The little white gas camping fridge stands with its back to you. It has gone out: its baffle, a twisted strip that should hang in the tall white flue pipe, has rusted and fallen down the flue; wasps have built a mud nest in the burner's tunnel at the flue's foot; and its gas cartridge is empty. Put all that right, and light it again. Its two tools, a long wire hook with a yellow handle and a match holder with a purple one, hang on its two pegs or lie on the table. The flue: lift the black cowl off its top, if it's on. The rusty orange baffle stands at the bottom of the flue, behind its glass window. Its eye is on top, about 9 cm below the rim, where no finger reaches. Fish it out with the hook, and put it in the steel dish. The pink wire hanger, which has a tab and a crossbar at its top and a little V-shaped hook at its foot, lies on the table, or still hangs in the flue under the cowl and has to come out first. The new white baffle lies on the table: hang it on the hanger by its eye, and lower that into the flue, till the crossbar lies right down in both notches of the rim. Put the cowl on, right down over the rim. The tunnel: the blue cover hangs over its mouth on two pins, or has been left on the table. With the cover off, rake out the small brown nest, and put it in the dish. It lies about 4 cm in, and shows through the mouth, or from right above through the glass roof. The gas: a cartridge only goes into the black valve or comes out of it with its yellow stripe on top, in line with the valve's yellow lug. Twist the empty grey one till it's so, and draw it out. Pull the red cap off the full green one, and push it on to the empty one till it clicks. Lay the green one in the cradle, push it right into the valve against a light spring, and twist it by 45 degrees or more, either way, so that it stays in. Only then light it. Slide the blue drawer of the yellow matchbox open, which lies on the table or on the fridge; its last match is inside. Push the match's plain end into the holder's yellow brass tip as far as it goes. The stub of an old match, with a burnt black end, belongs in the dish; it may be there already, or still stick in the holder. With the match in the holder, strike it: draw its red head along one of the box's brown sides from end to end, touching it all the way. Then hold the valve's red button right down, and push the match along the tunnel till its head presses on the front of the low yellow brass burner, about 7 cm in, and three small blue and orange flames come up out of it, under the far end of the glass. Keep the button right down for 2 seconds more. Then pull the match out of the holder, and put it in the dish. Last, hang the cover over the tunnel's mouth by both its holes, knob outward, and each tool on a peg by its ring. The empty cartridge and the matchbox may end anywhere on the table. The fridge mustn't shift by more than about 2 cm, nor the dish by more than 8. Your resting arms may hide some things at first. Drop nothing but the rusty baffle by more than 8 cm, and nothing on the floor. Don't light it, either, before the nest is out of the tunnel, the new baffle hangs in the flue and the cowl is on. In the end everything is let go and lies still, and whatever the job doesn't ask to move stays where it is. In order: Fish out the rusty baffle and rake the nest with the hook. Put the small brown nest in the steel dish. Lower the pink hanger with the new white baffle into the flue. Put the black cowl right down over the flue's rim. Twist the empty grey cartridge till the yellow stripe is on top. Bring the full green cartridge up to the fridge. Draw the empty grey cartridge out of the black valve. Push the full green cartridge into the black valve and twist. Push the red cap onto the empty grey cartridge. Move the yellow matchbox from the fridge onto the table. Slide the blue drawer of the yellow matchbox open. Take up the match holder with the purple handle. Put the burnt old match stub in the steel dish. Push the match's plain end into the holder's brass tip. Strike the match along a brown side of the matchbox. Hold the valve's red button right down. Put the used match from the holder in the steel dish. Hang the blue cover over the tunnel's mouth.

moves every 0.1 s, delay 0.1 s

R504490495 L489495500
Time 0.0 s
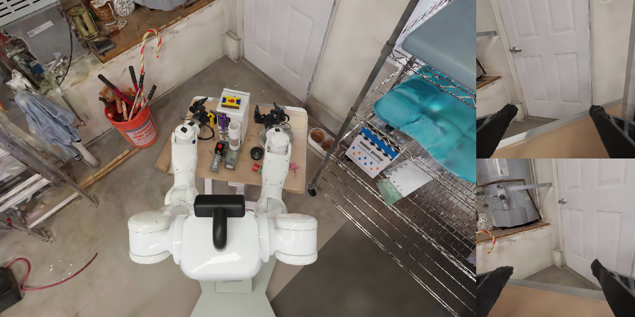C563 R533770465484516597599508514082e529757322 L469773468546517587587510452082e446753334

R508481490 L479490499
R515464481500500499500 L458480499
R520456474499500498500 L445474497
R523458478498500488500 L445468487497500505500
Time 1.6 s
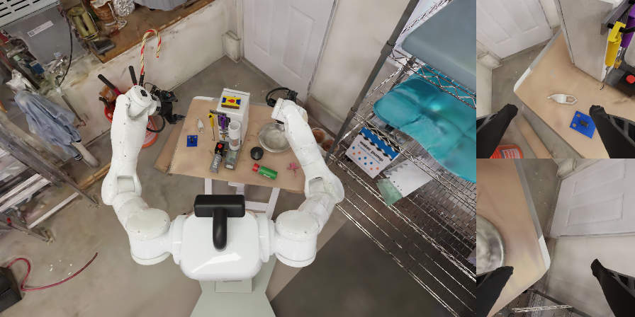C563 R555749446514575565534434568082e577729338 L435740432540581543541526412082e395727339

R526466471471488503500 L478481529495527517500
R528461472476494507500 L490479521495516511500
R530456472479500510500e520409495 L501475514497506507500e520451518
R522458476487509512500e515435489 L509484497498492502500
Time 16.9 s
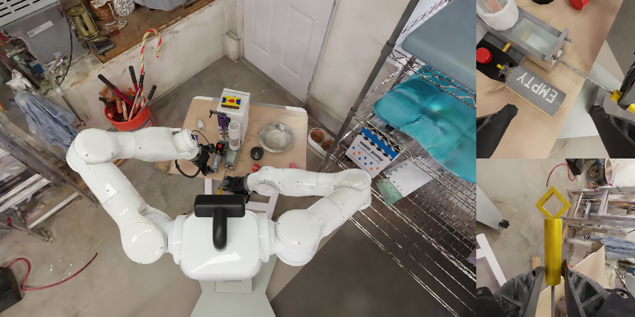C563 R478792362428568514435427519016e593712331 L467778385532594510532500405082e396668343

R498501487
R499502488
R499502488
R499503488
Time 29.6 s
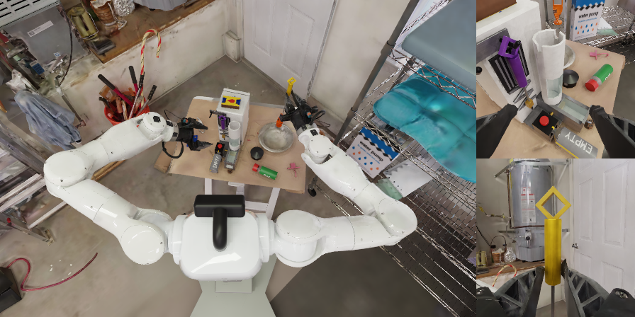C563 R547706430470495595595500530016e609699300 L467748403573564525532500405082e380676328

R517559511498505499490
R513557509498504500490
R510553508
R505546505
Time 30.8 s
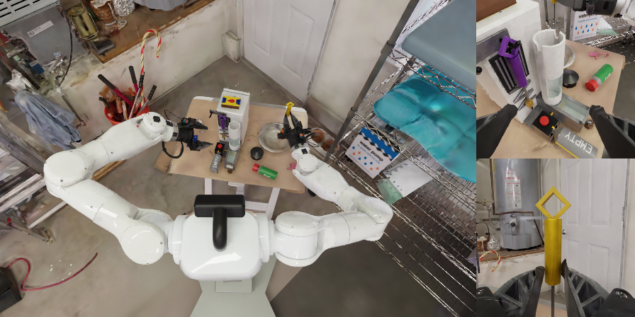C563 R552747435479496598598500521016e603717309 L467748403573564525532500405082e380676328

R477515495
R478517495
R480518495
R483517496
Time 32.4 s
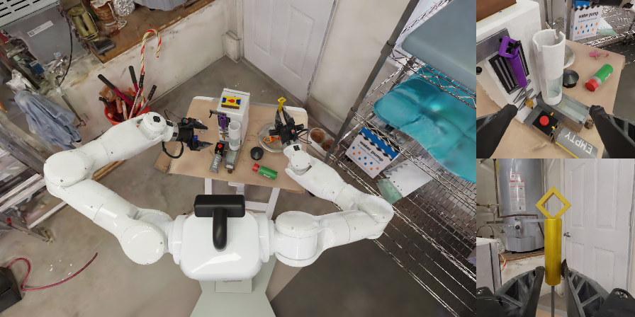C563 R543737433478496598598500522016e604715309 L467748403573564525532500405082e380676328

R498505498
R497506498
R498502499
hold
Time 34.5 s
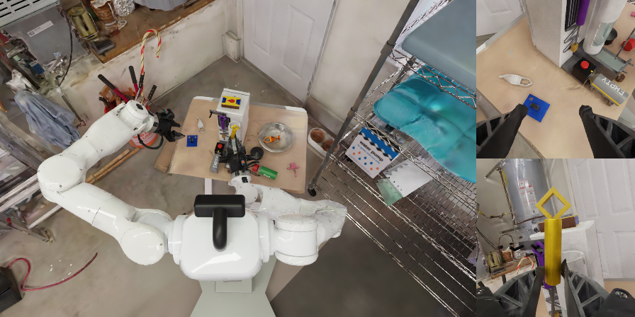C563 R490742402481496598596521519016e578746317 L437752412550582528549500413060e378674325

R442513518505504496490e432527512
R455517533505507490490e437518512
R468523540504509486490
R481518535504508487490
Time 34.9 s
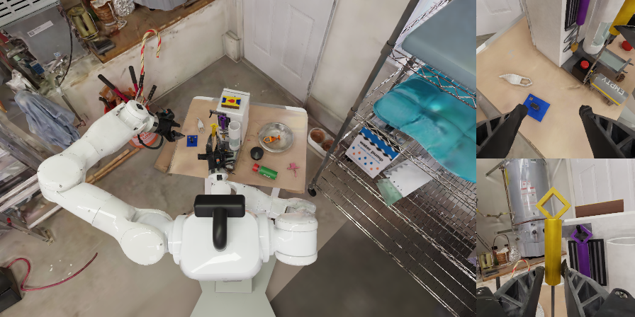C563 R472749412488491599599509512016e555755323 L437752412550582528549500413060e378674325

R487509527504506490490
R492503513502502495490
R496499504e494501499
R499498500e498502497
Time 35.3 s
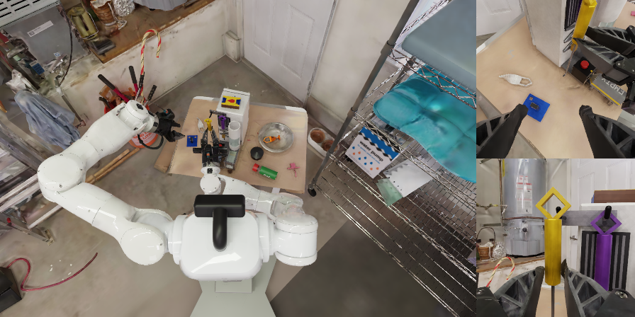C563 R468753421494488599600497506016e545754327 L437752412550582528549500413060e378674325

hold
hold
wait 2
R501500504500496499490
R502500507500492499490
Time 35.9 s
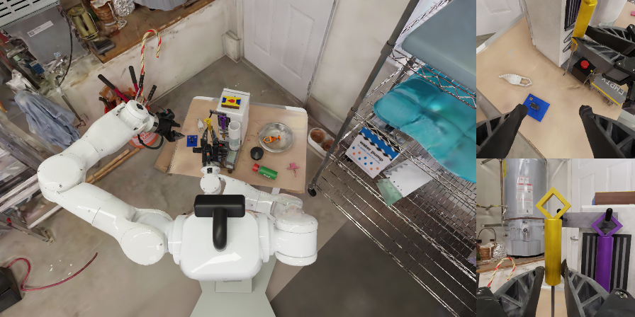C563 R467753420492489599600497508016e545755326 L437752412550582528549500413060e378674325

R508502514500495499490
R509502517
R507504517497501501490
R505506515493501502490
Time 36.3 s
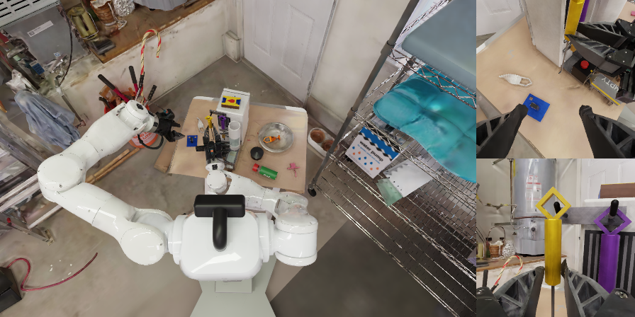C563 R469754425486490599599497514016e549753328 L437752412550582528549500413060e378674325

R502505509494500501490
R500504504497500501490
R500502502
R501501502
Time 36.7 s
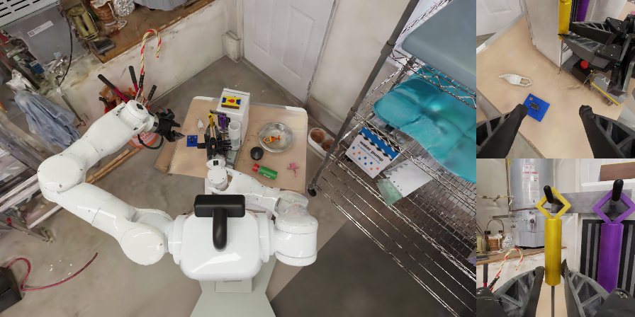C563 R470757428487496599599499513016e549753328 L437752412550582528549500413060e378674325

R501501501500500500518
R501501501500500500518
R501500501500500500515
hold
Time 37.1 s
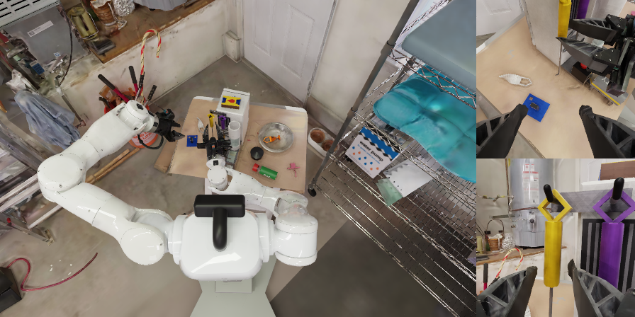C563 R469757428486496599599499514032e549753328 L437752412550582528549500413060e378674325

hold
hold
hold
hold
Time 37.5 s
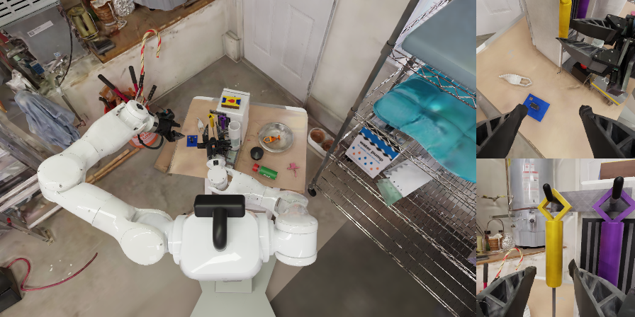C563 R470757428486496599599499514033e550753328 L437752412550582528549500413060e378674325

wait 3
R502501490
R503501480
R504502470496496499500
R507503467492492499500
R513501474484486496500
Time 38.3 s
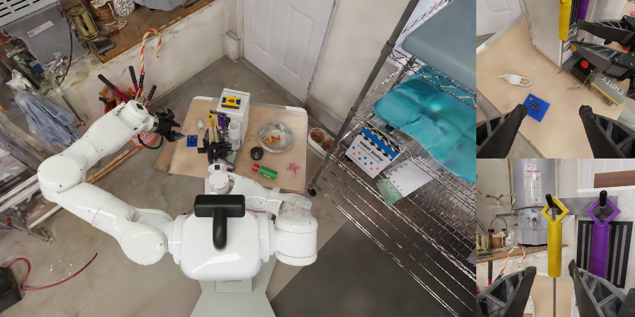C563 R470756420483499599599500517033e555753326 L437752412550582528549500413060e378674325

R517501482477482492500
R525497483475486486500e539482499
R527500478475491480500e520488502
R524505471474495481505
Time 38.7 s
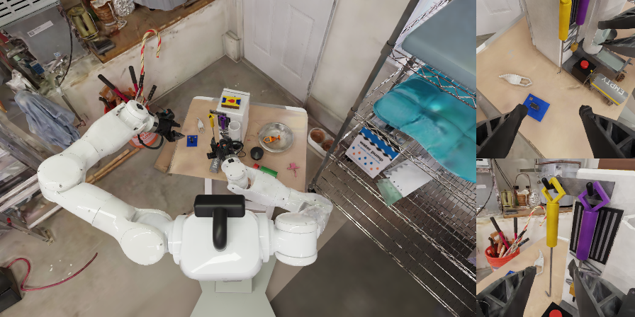C563 R477759411467537587593495537033e569748324 L437752412550582528549500413060e378674325

R522508469473497481505
R519514465471501486505
R516521460469505491500e519437554
R520532459470515495500e535405567
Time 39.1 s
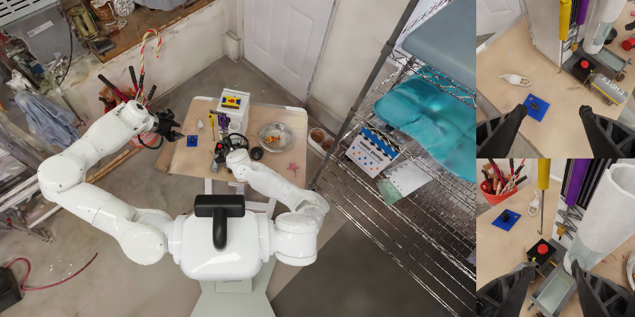C563 R485766397476575562590493543039e567746328 L437752412550582528549500413060e378674325

R540533472473528494500e529411555
R532535488489540497500e500437541
R507535497505542499500
R486528497511530499500
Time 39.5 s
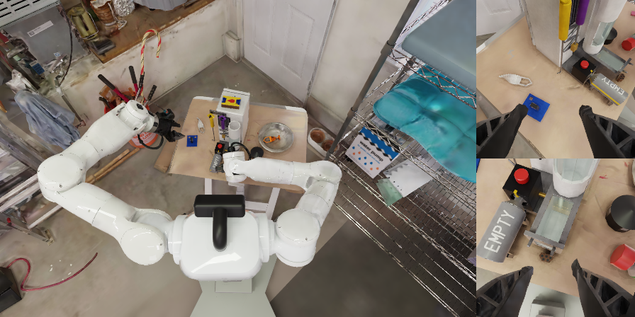C563 R493783383497591542600500506039e571722346 L437752412550582528549500413060e378674325

R481520500513522498500e441462536
R484502506510508499500
R488493506505499500500
R497497502
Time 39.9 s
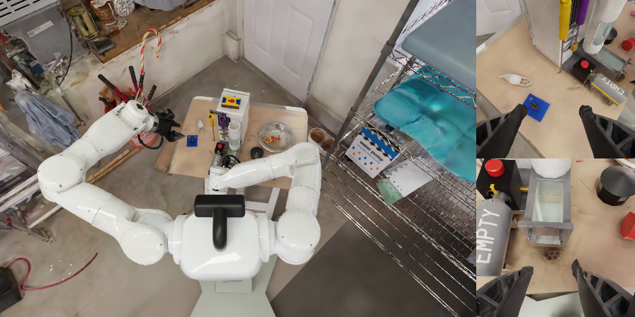C563 R489790383511585552598500480039e556712356 L437752412550582528549500413060e378674325

hold
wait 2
R501509503500497499500
R502517507500495499500
R505522510499496500500
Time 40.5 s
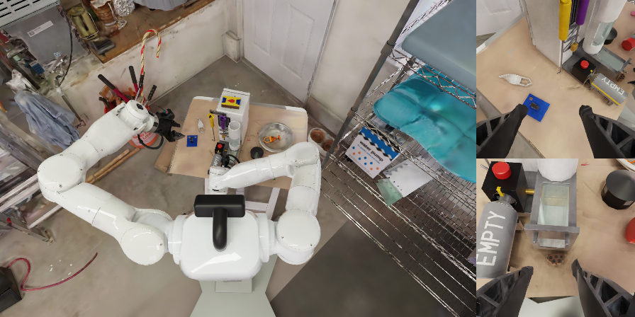C563 R488791384509584553599500483039e556711357 L437752412550582528549500413060e378674325

R505523511e498494502
R505518509e494490504
R501507510
R499502505501499500461
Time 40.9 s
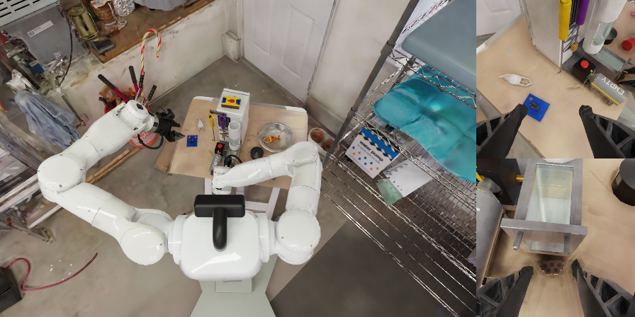C563 R489799388508585552599500485039e556711357 L437752412550582528549500413060e378674325

R501502500500500499461
R497499501500499500474
R497499501500499501479
R497499501500499501479
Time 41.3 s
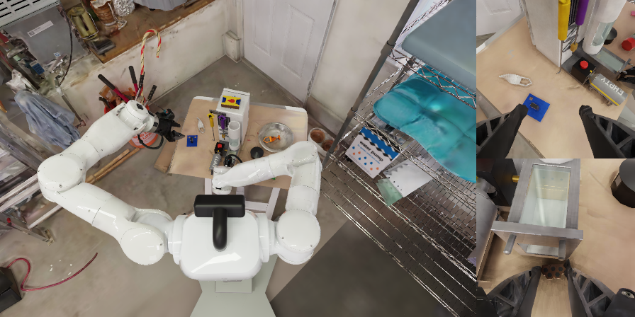C563 R490800388509585552599499485022e555711357 L437752412550582528549500413060e378674325

R497499501501500501479
R497499501
R497499501
R497499501
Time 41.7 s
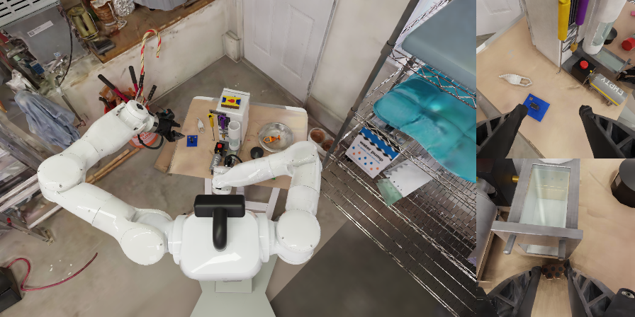C563 R490800388509585552599499485022e555710357 L437752412550582528549500413060e378674325

R497499501
R497499501
R497499501
R497499501
R497499501
R497499501
R497499501
R497499501
R497499501
R497499501
R496489498
R494479494
R511477486500499500490
R530482480499498499490e523471499
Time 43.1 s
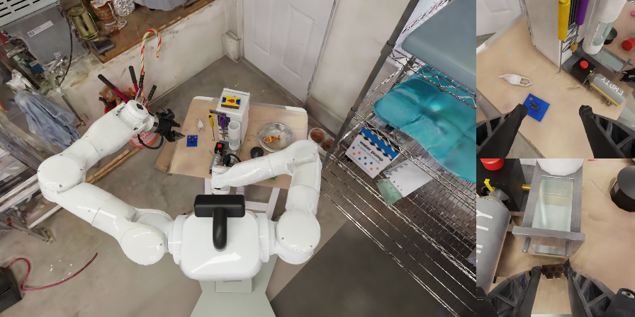C563 R489795386507584553599500486022e557708357 L437752412550582528549500413060e378674325

R549480499e540463492
R554472522
R558476540501503499490
R558483545500504499490
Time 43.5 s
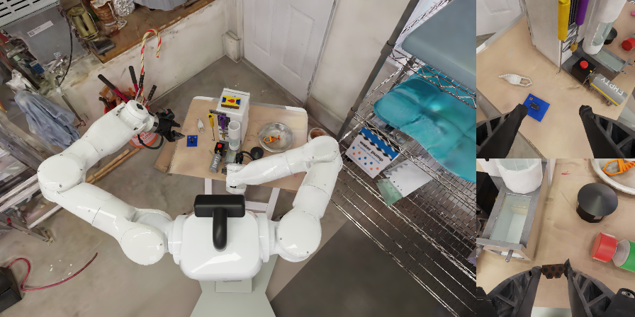C563 R504787387506585552599500490022e570697353 L437752412550582528549500413060e378674325

R558490548501504500490
R558495547501503500490
R559500546
R559501547
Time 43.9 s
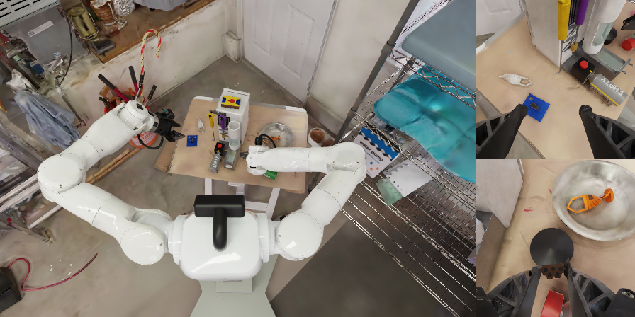C563 R524784405506585553599500489022e584692344 L437752412550582528549500413060e378674325

R555505544500503500490e516506485
R550508541500504500490e510509491
R533522522499504500490
R516530507
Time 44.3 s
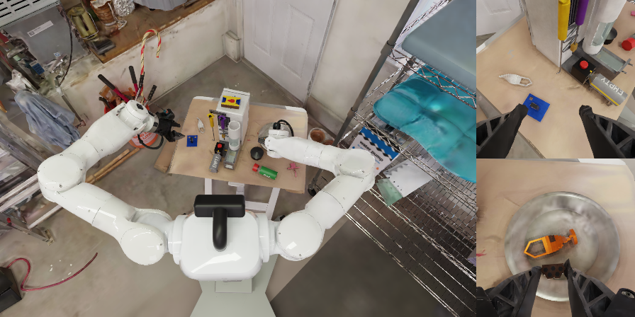C563 R543786422507584554599500487022e589693340 L437752412550582528549500413060e378674325

R503529498
R501524496
R501514496
R502508496
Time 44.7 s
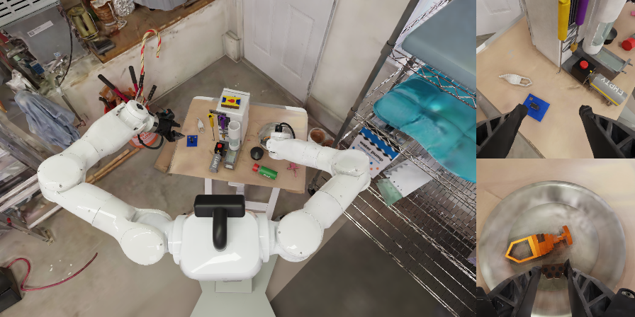C563 R545794423508584553599500486022e588697341 L437752412550582528549500413060e378674325

R502503498499500500514
R502502498499500500514
R502502498499500500512
R502502498
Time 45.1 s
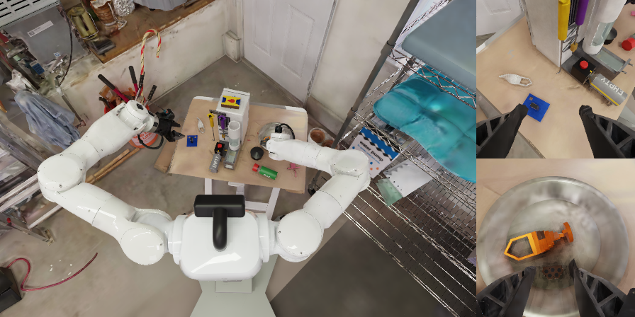C563 R545795423507584553599500486034e588697341 L437752412550582528549500413060e378674325

R503502498
R503502498
R503502498
R503502498
R503502498
R502502498
R501501499
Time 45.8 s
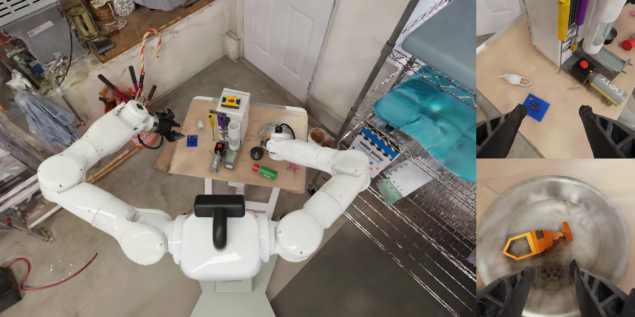C563 R545795423507585553599500486035e588697341 L437752412550582528549500413060e378674325

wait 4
R500489499
R500477499
R506470492497497500500
R514470483493495500500
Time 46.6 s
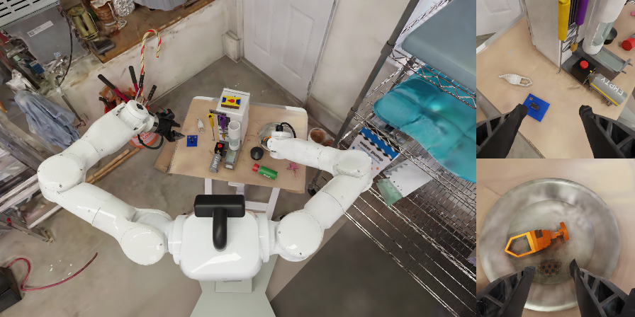C563 R546791421507586550599499487035e590695339 L437752412550582528549500413060e378674325

R529483467487491500500
R538495455482488500500
R541500456483490500500
R535498464486491501500e518501471
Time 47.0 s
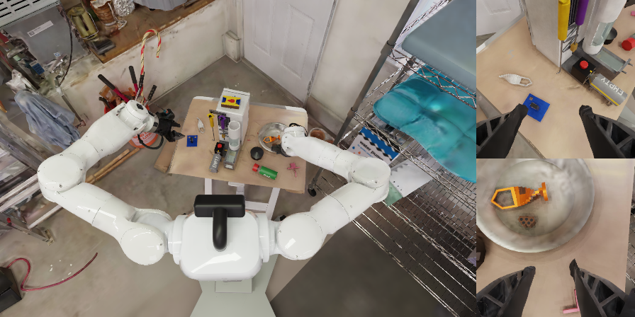C563 R556788405501595530600498503035e597690329 L437752412550582528549500413060e378674325

R523498476491494501500e511502481
R516501485494497500500
R508501493497498500500
R503498501
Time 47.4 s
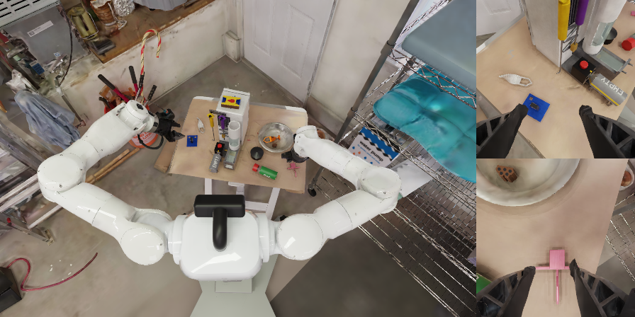C563 R564788395498599517599500512035e602690322 L437752412550582528549500413060e378674325

R501498501
R500498501
R500498501
hold
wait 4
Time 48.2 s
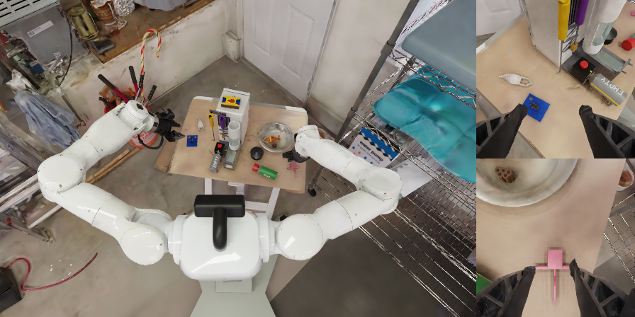C563 R564788395498598517599500512035e602690322 L437752412550582528549500413060e378674325

R500509502
R501519503
R501528502500499500500
R500531500
R500525499
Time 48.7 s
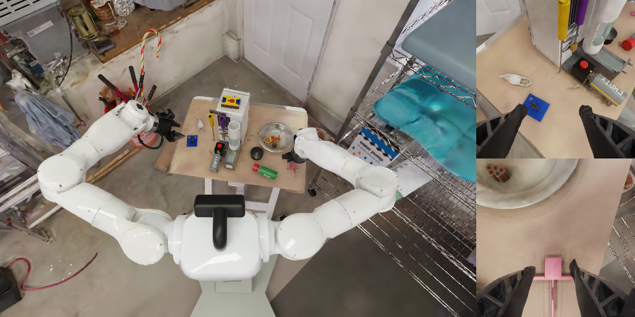C563 R565794397497598519599500513035e601691324 L437752412550582528549500413060e378674325

R499518499
R499510500499500500465
R499505499499500500465
R500503499499500500479
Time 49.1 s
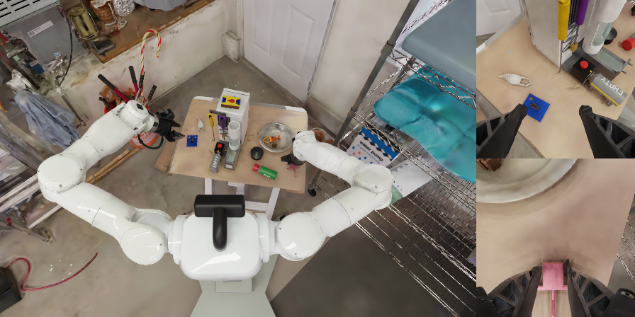C563 R565799397498598518599500514021e599693326 L437752412550582528549500413060e378674325

R500502499500500500480
R500502499500500500480
R500502499500500500480
R500503498
R500503498
R500502498
R500502498
R500503498
R500502499
R500502499
R500502499
R500502499
R500502499
R500502499
R500502499
R500502499
R497496499500494500490 L501505505503507504500
R495490500500487500490 L502510509505513507500
R492490500500473500490 L505521517509524515500
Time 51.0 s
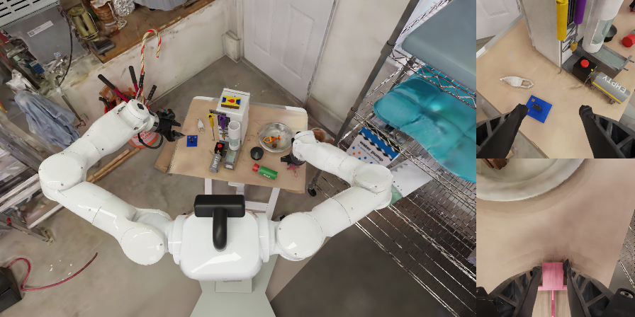C563 R564799397497598517598500520021e599693327 L437752413549583528543504410060e380673327

R491491502501461500490 L507528525513533522500
R493495500501456500490 L510533528513538525493
R493495502501453500490 L512535528513539526493
R492495503501451499490e487482517 L512536528514539526493e538510536
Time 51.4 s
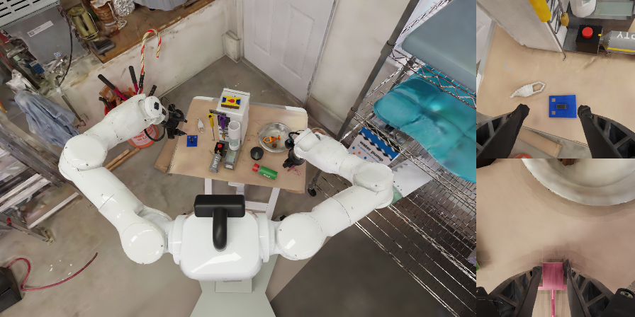C563 R560798395487598513573501568021e599690328 L439762424536590525494530405056e392671340

R491493505502451498490 L513535528514539525500e535514532
R490492506502453499490 L511537527514538524495
R491494504501453499490 L511536527514539525500
R493498504501460499490 L514533527514538525495
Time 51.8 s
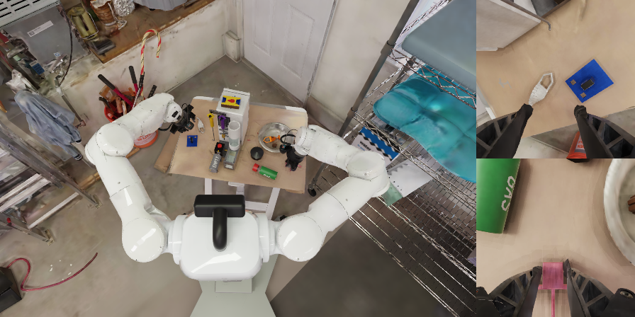C563 R556797395481598502511500599021e593686334 L441774437518593532434536434049e406675352

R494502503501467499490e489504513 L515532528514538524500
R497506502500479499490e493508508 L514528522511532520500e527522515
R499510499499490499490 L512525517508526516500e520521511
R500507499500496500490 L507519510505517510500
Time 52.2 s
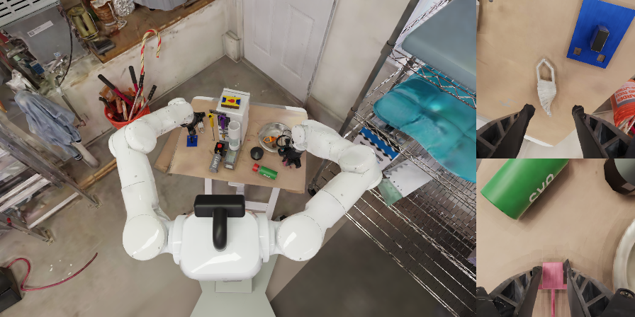C563 R555798396482598495471499596021e589686339 L445785448507589545404518480046e419681359

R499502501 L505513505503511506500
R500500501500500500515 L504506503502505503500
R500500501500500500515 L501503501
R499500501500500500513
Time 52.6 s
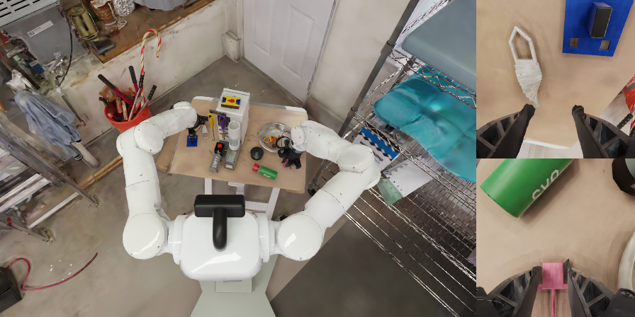C563 R555799395482598495469500595027e589687340 L447789450507588548401511494046e422685360

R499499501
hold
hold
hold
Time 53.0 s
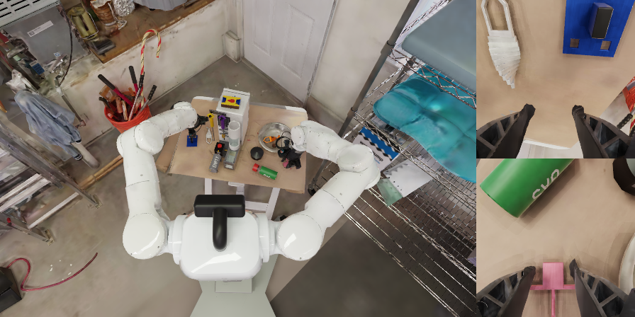C563 R555800395483598495469500595035e588687340 L447789450506588548401510494046e422685360

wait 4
R501500500503500494500 L504500497497501496494
R501500500505500487500 L508501495493501492494
R499498499506499481500 L512500493489500486489
R498497501508498477500 L514501491487500482492
